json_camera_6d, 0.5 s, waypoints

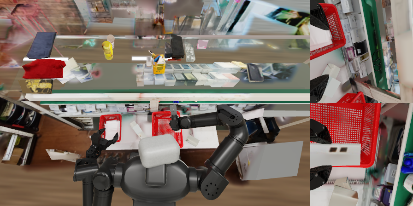R 175 165 1157, 18 14 97, 97 -15 -16, 43. L -317 199 1058, 26 -49 83, 95 28 -13, 92. Camera 1280, 0 -40 -92
{"right": {"position": [0.175, 0.165, 1.157], "rotation": [-0.127, -0.979, 0.160, 0.975, -0.153, -0.161], "gripper": 0.043}, "left": {"position": [-0.317, 0.199, 1.058], "rotation": [0.171, -0.822, -0.543, 0.951, 0.282, -0.127], "gripper": 0.092}}

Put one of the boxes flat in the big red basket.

{"right": {"position": [0.158, 0.167, 1.196], "rotation": [-0.105, -0.979, 0.177, 0.964, -0.144, -0.222], "gripper": 0.000}, "left": {"position": [-0.317, 0.199, 1.058], "rotation": [0.171, -0.822, -0.543, 0.951, 0.282, -0.127], "gripper": 0.092}}
